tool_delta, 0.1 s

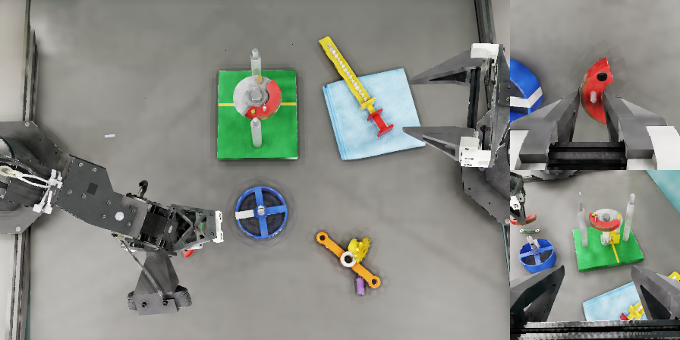R 203 578 203, -92 36 16, 17 1 98, 62. L -129 755 38, 20 98 -6, -98 19 -9, 20. Camera 805, -3 98 20, 100 3 0

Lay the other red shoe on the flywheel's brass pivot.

L504494481501500500480
